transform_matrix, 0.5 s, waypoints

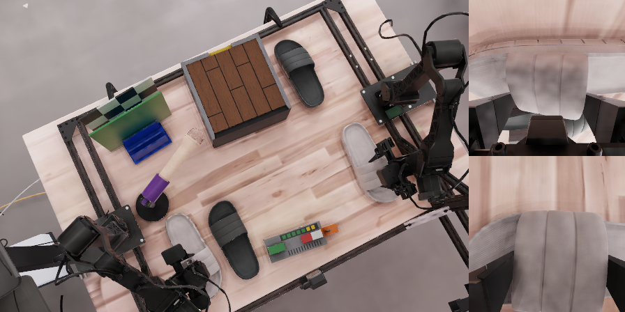R -190 -310 56, 13 40 -91, 99 -1 13, 75. L -198 291 54, 11 -49 -87, 99 2 12, 74. Camera -164 170 1386, 16 -9 -98, -45 -89 1
right matrix: -0.046 0.991 0.126 -0.190 0.915 -0.009 0.403 -0.310 0.400 0.134 -0.907 0.056; gripper: 0.075
left matrix: 0.037 0.993 0.112 -0.198 0.872 0.023 -0.488 0.291 -0.487 0.115 -0.865 0.054; gripper: 0.074

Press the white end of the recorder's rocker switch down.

right matrix: -0.047 0.991 0.127 -0.192 0.916 -0.008 0.402 -0.319 0.399 0.136 -0.907 0.077; gripper: 0.080
left matrix: 0.037 0.993 0.112 -0.201 0.873 0.022 -0.488 0.301 -0.487 0.116 -0.866 0.074; gripper: 0.080
